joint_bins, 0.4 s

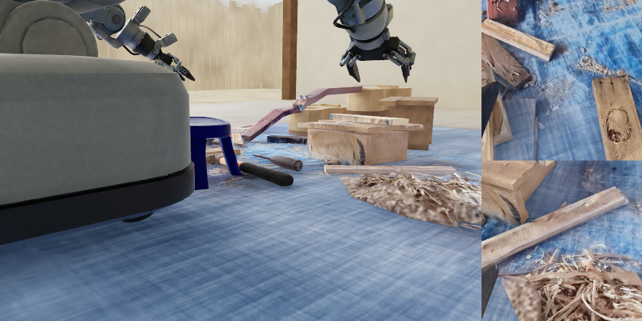R joints -95 56 40 106 26 -21 -17, 414 -339 233, 77 22 -60, 28 -96 0, 93. L joints 94 -63 -45 -107 -17 24 24, 413 325 231, 76 -24 -60, -29 -96 1, 93. Camera -425 -827 245, 66 72 -19, 74 -68 0

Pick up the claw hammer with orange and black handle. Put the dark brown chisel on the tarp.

136 117 110 127 120 127 116 136 112 147 154 132 140 130 143 163
